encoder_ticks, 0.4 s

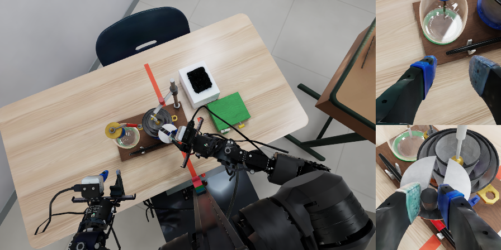R joints -4 32 -45 105 19 -2 -16, 247 10 150, 63 63 -46, 70 -71 -2, 13. L joints 55 -46 -21 123 -42 -11 18, 210 221 190, 73 -28 -62, -36 -93 0, 31. Camera 144 1 770, 18 -8 -98, -41 -91 0
2000,2411,1542,3248,2268,2020,1866,13,2674,1530,1805,3444,1573,1925,2258,31

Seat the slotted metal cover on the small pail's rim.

2015,2392,1550,3215,2273,2013,1870,0,2674,1530,1805,3444,1573,1925,2258,32
